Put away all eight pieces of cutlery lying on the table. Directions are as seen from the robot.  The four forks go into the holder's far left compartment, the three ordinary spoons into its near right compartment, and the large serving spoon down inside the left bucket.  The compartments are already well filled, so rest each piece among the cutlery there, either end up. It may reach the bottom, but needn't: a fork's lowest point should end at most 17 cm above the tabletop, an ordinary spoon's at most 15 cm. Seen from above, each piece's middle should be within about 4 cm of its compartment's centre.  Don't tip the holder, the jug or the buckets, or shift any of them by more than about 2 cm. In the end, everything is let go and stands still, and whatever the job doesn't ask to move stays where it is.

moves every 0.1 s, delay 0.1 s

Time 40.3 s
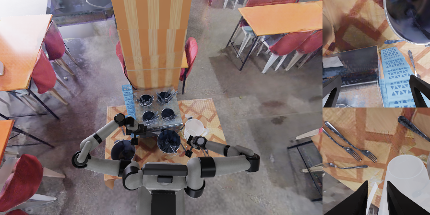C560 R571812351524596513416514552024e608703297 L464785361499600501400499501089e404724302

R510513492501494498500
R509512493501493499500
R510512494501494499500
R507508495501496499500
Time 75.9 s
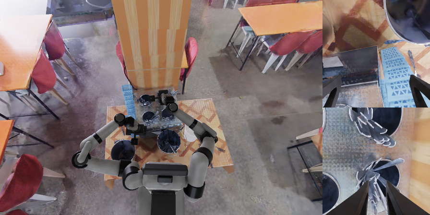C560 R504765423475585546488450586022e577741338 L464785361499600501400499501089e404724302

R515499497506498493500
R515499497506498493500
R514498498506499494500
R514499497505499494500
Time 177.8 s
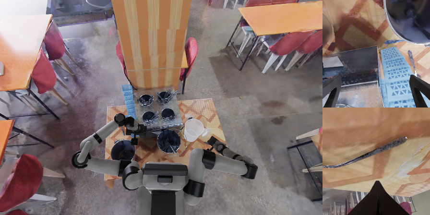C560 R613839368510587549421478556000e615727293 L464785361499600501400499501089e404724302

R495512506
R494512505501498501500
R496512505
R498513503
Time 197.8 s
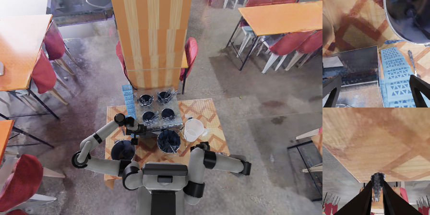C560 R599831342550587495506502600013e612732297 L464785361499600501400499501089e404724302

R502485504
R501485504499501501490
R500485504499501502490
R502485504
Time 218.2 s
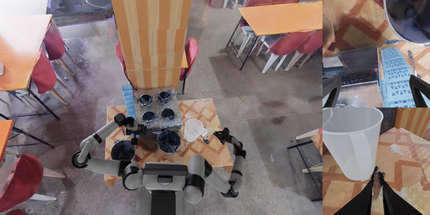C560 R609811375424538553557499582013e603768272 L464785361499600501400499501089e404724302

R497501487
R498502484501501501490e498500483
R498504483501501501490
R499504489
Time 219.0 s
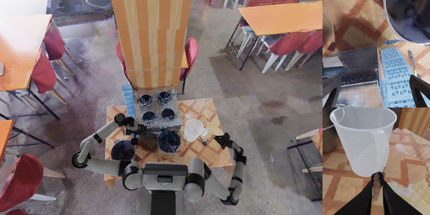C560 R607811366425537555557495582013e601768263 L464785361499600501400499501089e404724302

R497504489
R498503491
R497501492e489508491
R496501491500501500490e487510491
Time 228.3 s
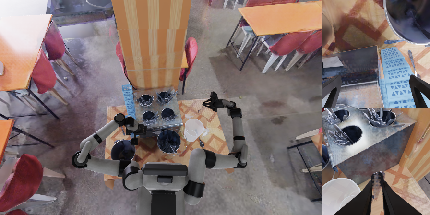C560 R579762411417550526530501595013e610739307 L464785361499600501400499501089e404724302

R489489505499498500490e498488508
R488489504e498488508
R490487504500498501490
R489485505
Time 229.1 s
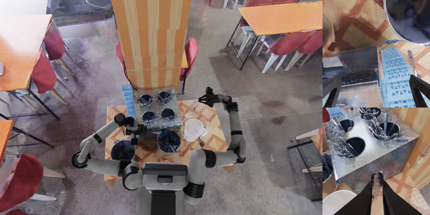C560 R571755414416550520525503597013e608734313 L464785361499600501400499501089e404724302

R488489504e497488507
R489488504500499500490
R487487504500498501490
R486488504
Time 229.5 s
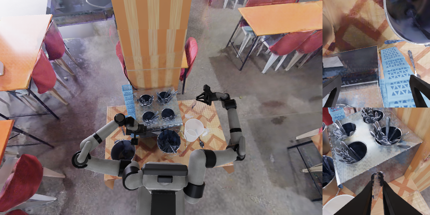C560 R566752415415550517523505597013e607731316 L464785361499600501400499501089e404724302

R486490503499498500490
R487490503
R487489503500498500490
R487490503500498500490e495488507
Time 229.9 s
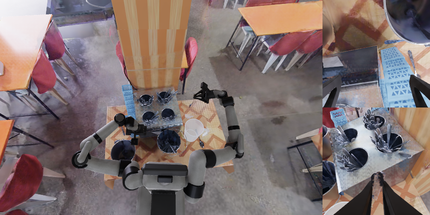C560 R561748417415550515521506598013e605730319 L464785361499600501400499501089e404724302

R488491502499498500490e496487507
R488488503
R487486504501499500490
R485488504500498500490
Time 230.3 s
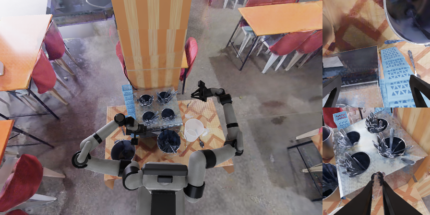C560 R557746417415551512518508598013e604727321 L464785361499600501400499501089e404724302

R485491503
R487491503499499500490
R487491502499498499490
R486490502
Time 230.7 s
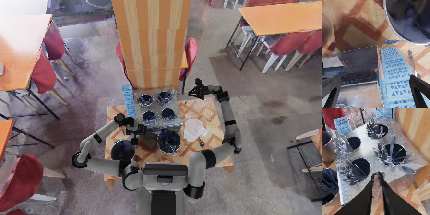C560 R551743419414551510517509598013e601726324 L464785361499600501400499501089e404724302

R486491502
R487492502500499499490e495488505
R486492502e494487506
R486488504501499500490
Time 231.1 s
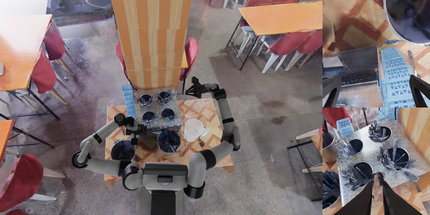C560 R546741419415552507515510598013e599723326 L464785361499600501400499501089e404724302

R486487504501498500490
R486490503
R485493502
R485493502499499499490
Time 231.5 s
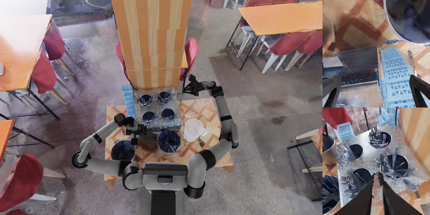C560 R541737421415552506513510599013e596721329 L464785361499600501400499501089e404724302

R487493502
R487492502500499499490
R486493502
R485494503e492489505
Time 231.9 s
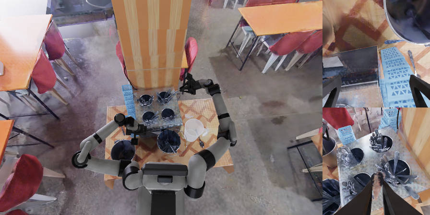C560 R536735422415553505512511599013e594719331 L464785361499600501400499501089e404724302

R485493502500499499490e492488505
R486490503
R485488503502498500490
R485492503
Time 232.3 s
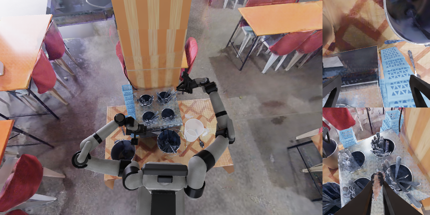C560 R530733422416553503511511599013e591717333 L464785361499600501400499501089e404724302

R487494503501499499490
R486494503
R485494503500500498490
R485495503
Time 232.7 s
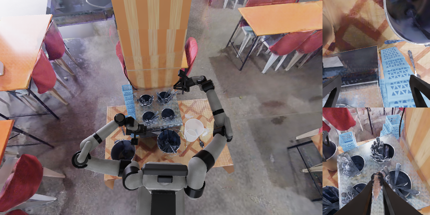C560 R525731423416554502510511599013e587716335 L464785361499600501400499501089e404724302

R485495503501500498490
R485494504
R485495504
R485495503502500499490
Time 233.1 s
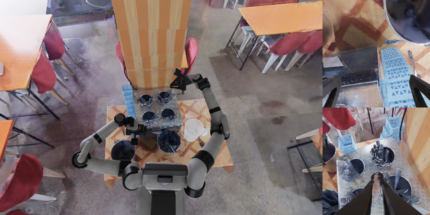C560 R519730425417555502509511599013e584714338 L464785361499600501400499501089e404724302

R486496503
R486496503501500498490e490490503
R485496504e489489504
R484494503502500499490
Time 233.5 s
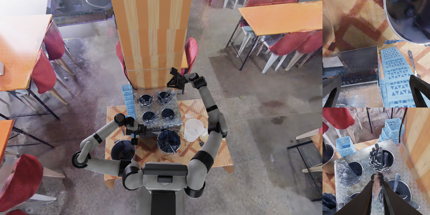C560 R514729426418557502510510599013e580713339 L464785361499600501400499501089e404724302

R483493502
R484494503502500499490
R484496503501500498490
R485497503
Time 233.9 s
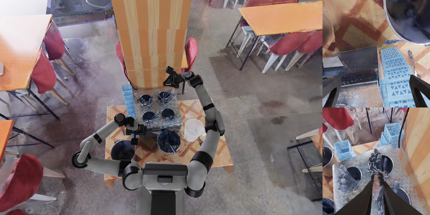C560 R508727427418558503509509599013e576711341 L464785361499600501400499501089e404724302

R485497503502500498490
R486497503502501498490
R486498503502501498490
R485498503
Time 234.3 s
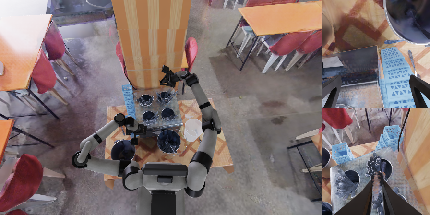C560 R502727428420559504510507599013e572710343 L464785361499600501400499501089e404724302

R484499503502501498490
R484498503502501498490
R484497503502500498490
R485498503502501498490
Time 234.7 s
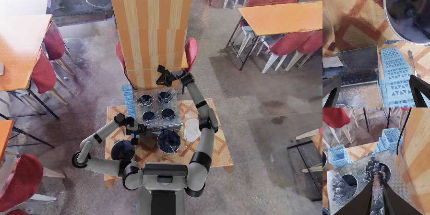C560 R497727429421561505511505599013e568709344 L464785361499600501400499501089e404724302

R486498503
R485499502502500498490
R485500503502501498490
R484499503503501498490
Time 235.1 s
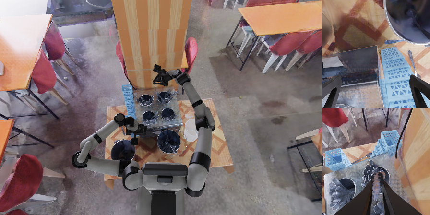C560 R491727430422562507511504599013e563708345 L464785361499600501400499501089e404724302

R484500502503501498490
R485500502502501497490
R485501503502501497490
R484500502503500498490
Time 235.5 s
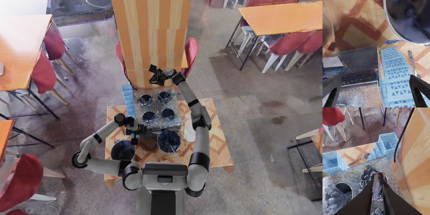C560 R485727431424564509513501599013e559707346 L464785361499600501400499501089e404724302

R484499501
R486502502502501498490
R487503503503502498490
R485503502503501498490
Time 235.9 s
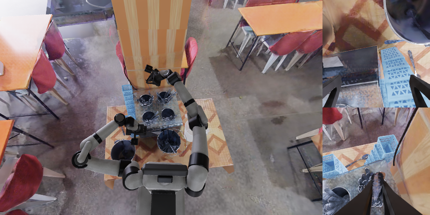C560 R480728432425565511514499599013e554707346 L464785361499600501400499501089e404724302

R485504502503501498490
R485505502503501498490
R486505502503501498490
R486506502502501497490
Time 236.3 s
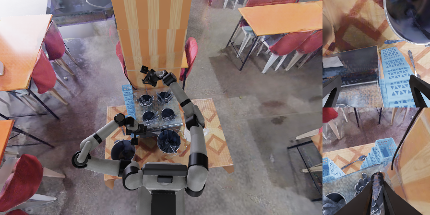C560 R474730433427567514515495599013e550707347 L464785361499600501400499501089e404724302

R487505502502501498490
R489506501502500499505
R493509502502500499500
R495514503502500498500
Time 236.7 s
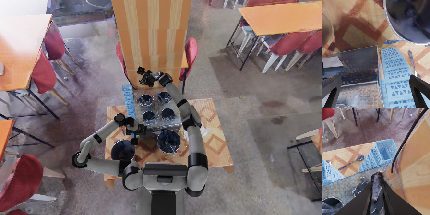C560 R470733433429568516516494599013e546707347 L464785361499600501400499501089e404724302

R495517503
R495516502501501499500e498512502
R494515501e498512502
R493515501501500499500
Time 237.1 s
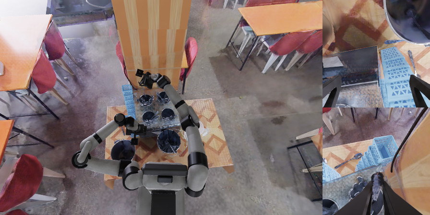C560 R468739434430570517516492598013e544709347 L464785361499600501400499501089e404724302

R495510501
R498510501
R502513501
R503516501
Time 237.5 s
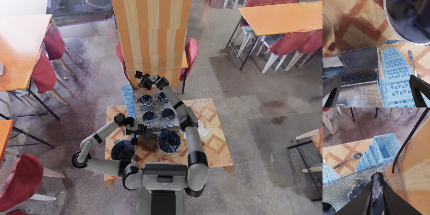C560 R466743434431570517516492598013e543712348 L464785361499600501400499501089e404724302

R503515501
R505515503
R505516502
R504516501
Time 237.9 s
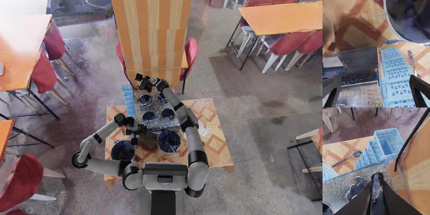C560 R467749434431570517516491598013e544715348 L464785361499600501400499501089e404724302

R504514501
R504514501
R504514501
R503515501
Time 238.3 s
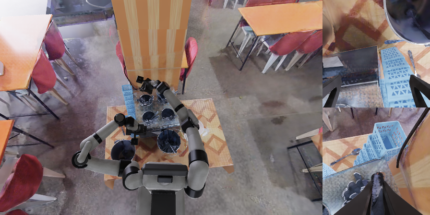C560 R468755434431570517516491598013e546719348 L464785361499600501400499501089e404724302

R503515501
R504516501
R505516501
R505516502
